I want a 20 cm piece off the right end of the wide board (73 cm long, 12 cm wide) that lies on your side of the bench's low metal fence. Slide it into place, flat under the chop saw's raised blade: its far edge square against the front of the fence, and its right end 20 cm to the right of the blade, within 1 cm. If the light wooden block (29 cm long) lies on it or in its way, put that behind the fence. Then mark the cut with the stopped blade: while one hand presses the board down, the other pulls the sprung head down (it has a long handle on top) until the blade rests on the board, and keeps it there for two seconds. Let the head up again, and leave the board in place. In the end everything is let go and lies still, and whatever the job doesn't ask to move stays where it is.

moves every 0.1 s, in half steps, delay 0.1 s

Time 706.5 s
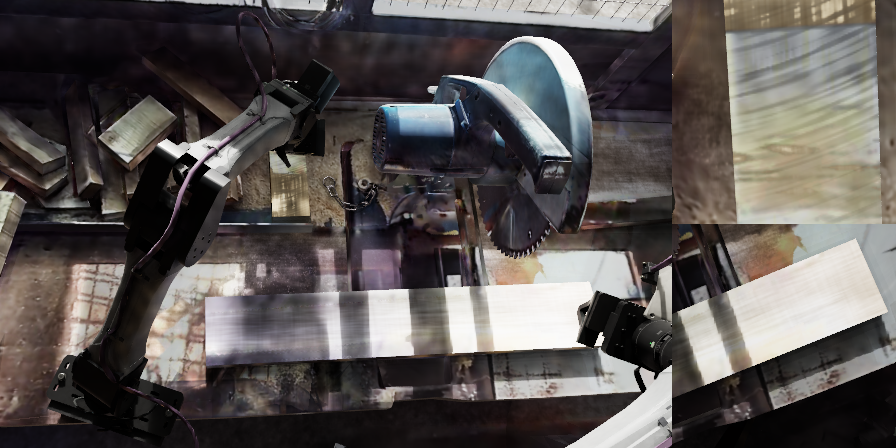C566 R612668290519588544594498465090 L502724381496592539600503503086

R506512499500500502500 L523450353515508491481
R512524501499500506500 L526470355521510488484
R526556502497498514483 L528476361527512486476
R540582503496496520483 L535474371532514481483
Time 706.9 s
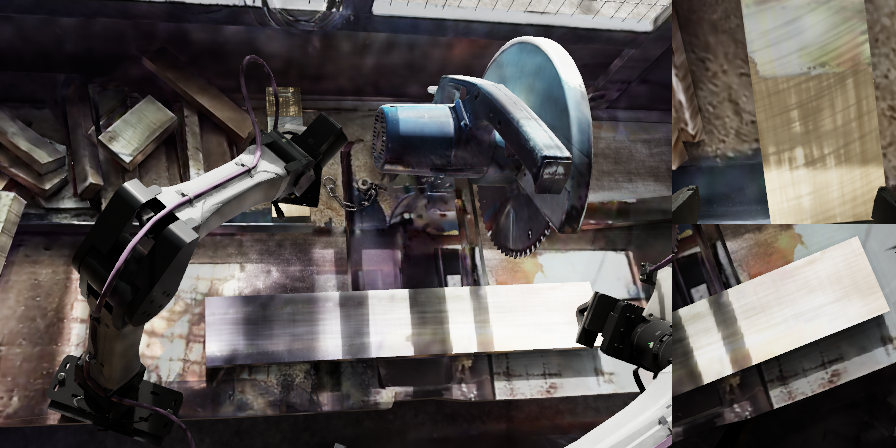C566 R612670290517588544594499465086 L502722355497592539600506494064

R551606504496494526477 L537472372534514479475
R553610507498492526486 L537474370534514477483
R551606512500492526479 L535476369532512477475
R551604512502492526486 L532480365530510477483
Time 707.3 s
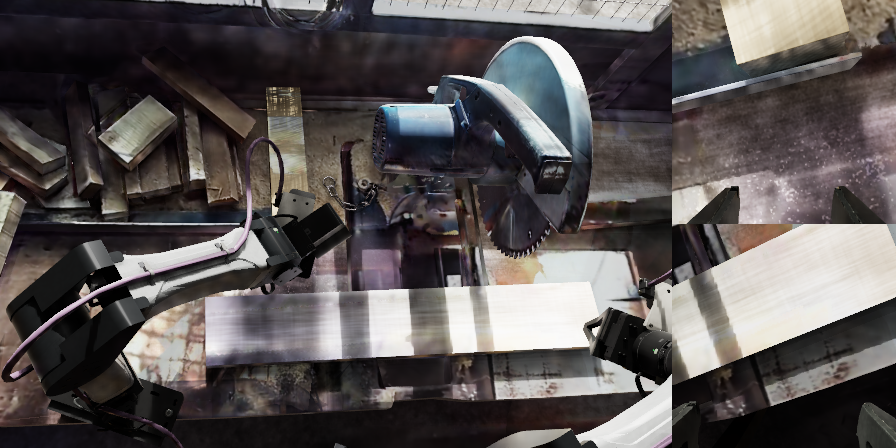C566 R620687289505592539593510465058 L504722328505587548598506480032

R549604510502492526478 L530484365526508480479
R549604510502492528485 L526488363524506480487
R551600510502492526478 L521500374519498482487
R553596511504492526486 L514510382515492483495
